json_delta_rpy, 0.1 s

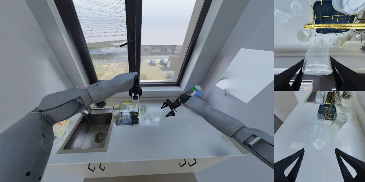R 620 -197 108, -14 75 -64, 98 19 0, 89. L 712 68 213, 16 -2 -99, -1 100 -2, 68. Base. Camera 152 60 674, 82 0 -58, 0 -100 0

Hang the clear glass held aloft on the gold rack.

{"right": {"position": {"x": 1.2, "y": 2.0, "z": -0.5}, "rotation": {"roll": 0.1, "pitch": -0.2, "yaw": -0.2}, "grip": 1.00}, "left": {"position": {"x": -4.0, "y": 1.8, "z": -12.7}, "rotation": {"roll": 0.4, "pitch": 0.4, "yaw": 0.0}, "grip": 0.63}}
